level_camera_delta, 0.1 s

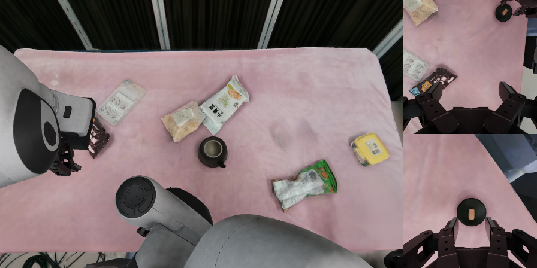R -107 780 70, 0 100 0, -59 0 -81, 40. L -272 579 197, 0 100 0, -3 0 -100, 84. Camera 861, 0 93 37, 100 0 0

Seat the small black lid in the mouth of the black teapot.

R500520500500502500499 L500500500500500500501
